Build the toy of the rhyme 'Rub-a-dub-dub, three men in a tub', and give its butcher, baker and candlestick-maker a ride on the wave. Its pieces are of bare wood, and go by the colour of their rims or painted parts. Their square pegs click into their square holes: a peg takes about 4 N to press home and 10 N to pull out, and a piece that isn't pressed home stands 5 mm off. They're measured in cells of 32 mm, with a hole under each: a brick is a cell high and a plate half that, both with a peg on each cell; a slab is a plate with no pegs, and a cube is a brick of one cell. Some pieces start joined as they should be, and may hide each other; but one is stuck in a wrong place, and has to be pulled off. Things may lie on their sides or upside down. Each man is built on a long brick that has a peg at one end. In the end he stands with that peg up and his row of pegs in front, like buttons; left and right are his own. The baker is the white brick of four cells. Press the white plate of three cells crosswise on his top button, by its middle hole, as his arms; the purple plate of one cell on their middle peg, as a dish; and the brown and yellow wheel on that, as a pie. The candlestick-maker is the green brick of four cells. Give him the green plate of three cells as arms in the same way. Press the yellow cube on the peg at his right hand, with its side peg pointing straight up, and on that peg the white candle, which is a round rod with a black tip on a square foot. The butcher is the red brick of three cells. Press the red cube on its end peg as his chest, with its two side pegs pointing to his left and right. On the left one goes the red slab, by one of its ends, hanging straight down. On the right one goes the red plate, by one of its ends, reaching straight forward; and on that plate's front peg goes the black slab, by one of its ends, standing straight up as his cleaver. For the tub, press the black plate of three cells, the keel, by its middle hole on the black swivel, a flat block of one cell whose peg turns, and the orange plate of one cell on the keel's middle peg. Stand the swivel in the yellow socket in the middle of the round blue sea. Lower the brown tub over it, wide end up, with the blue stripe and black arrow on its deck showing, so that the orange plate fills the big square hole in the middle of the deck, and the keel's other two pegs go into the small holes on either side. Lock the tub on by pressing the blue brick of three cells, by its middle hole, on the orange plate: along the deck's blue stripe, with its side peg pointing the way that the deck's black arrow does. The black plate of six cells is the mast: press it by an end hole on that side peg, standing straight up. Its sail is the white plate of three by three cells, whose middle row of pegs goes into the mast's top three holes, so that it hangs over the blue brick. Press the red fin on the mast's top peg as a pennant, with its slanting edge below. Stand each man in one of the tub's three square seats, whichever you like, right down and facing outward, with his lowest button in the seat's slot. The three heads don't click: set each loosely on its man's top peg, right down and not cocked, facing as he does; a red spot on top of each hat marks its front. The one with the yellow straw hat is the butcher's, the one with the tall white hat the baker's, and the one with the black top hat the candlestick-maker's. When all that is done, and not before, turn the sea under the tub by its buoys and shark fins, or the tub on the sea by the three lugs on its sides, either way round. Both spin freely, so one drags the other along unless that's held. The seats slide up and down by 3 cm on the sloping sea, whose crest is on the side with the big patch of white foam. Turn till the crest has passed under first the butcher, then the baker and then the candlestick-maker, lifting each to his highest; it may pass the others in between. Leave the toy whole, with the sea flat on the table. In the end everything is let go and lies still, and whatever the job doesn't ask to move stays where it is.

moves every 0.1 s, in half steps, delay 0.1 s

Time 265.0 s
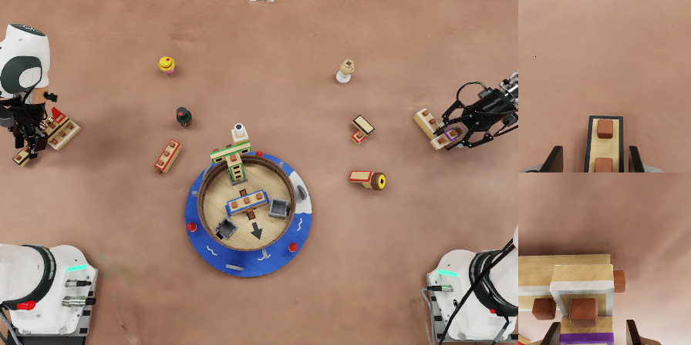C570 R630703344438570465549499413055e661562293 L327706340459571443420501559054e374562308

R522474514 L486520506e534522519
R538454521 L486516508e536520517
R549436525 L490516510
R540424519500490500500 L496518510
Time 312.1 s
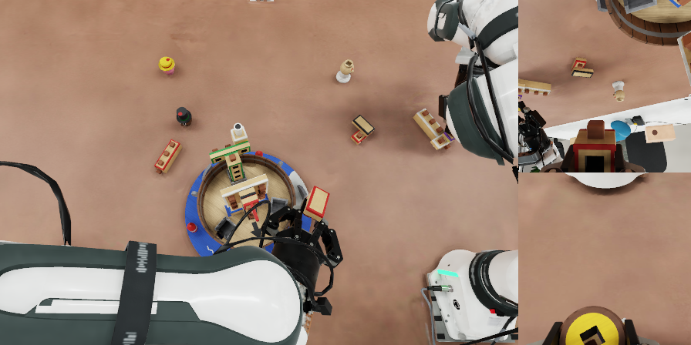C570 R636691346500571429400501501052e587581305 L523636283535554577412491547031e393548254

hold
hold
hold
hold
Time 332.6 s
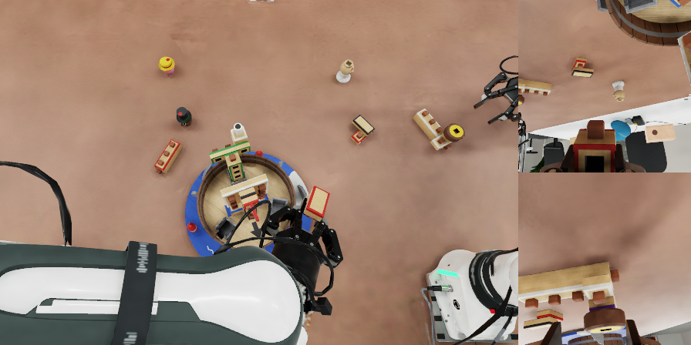C570 R654690359428557462541491409055e637579318 L523636283535554577412491547031e393548254

R474554481504484522500
R468550479500490516500
R466544477498494512500
R474538481498496510500
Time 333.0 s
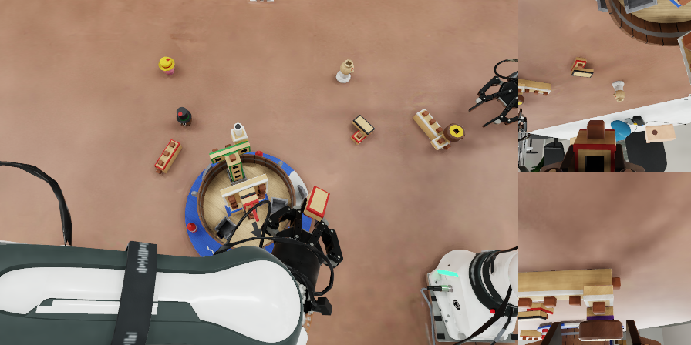C570 R652694358426553459548498412055e640583321 L523636283535554577412491547031e393548254

R482536480498498508500
R486534480500498508500e496524514
R486534480500498508500e496524514
R486534480498498508500
R488534480498498508500
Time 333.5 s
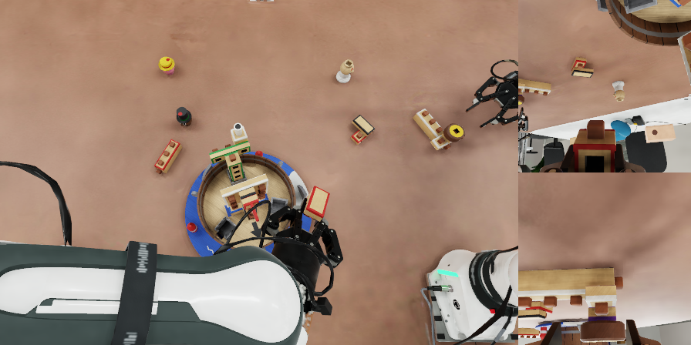C570 R651694358426552458549499413055e639584321 L523636283535554577412491547031e393548254

R490532482498500506500
R494524490
R494512498
R498502504
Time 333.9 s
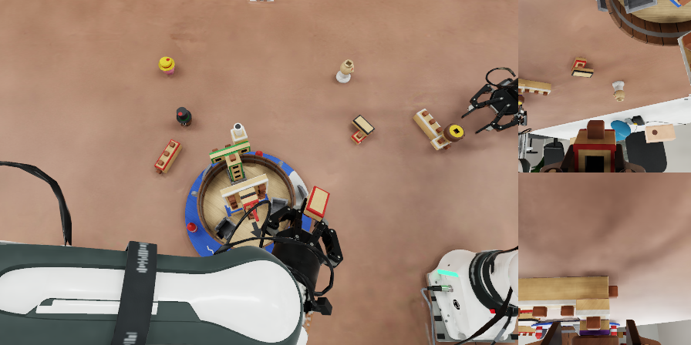C570 R650699355425550457549500413055e639586322 L523636283535554577412491547031e393548254

R500492506
R500490506
R502490504
R500490504
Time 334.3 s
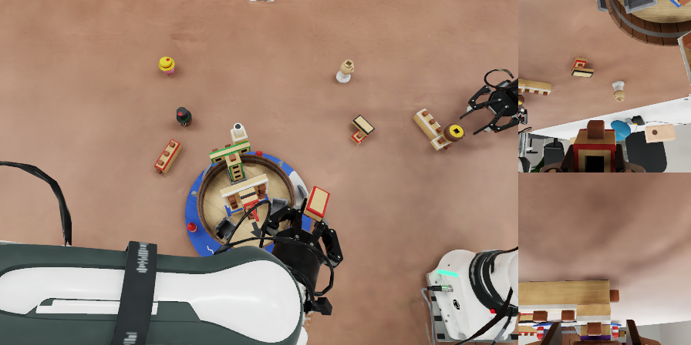C570 R649699355424550458549500413055e639587323 L523636283535554577412491547031e393548254

R500492502
R500492502
R500494500
hold
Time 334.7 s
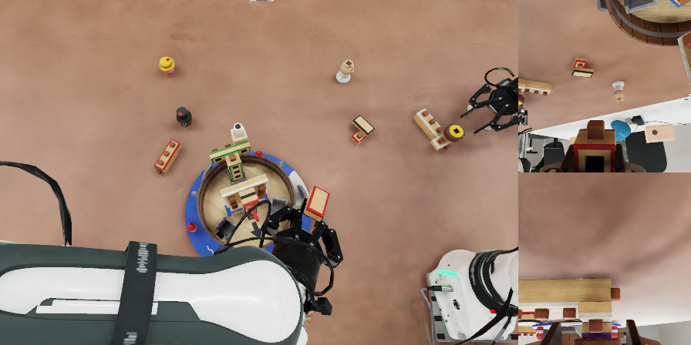C570 R649699356425550457549500413055e639587323 L523636283535554577412491547031e393548254

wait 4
R492504492
R484510488
R472518481
R464524477
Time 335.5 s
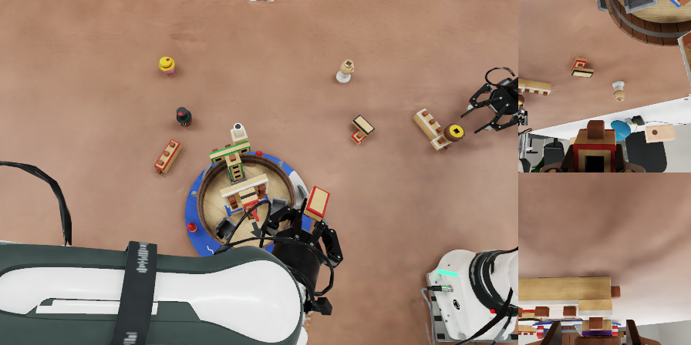C570 R649698355424550457549500413055e638587323 L523636283535554577412491547031e393548254

R460526477
R466524483
R472522485
R476520488506500498500
